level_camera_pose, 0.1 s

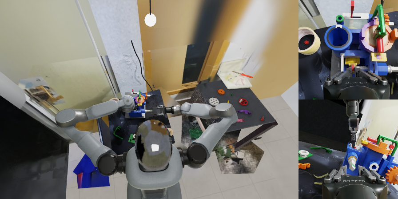R -9 1161 633, -99 15 4, -1 -32 95, 32. L -157 1133 632, 2 93 36, 100 -3 2, 8. Camera 1247, -2 84 54, 100 2 0
R498790408401515504499468595032 L461783408502593536600497502008

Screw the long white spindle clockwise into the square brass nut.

R498790408402516507499454589032 L461783408502593536600497502000
